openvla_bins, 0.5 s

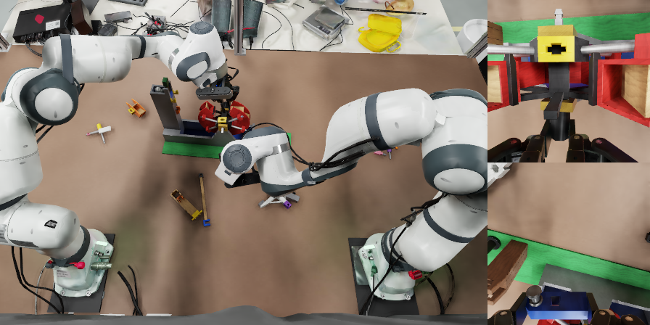R -9 -34 1047, 1 -7 100, -99 16 3, 65. L -70 -231 1162, 15 46 88, -99 -1 17, 23. Camera 1092, 2 -44 -90

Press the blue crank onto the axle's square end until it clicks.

92 101 131 133 145 149 71 128 128 128 128 128 128 1
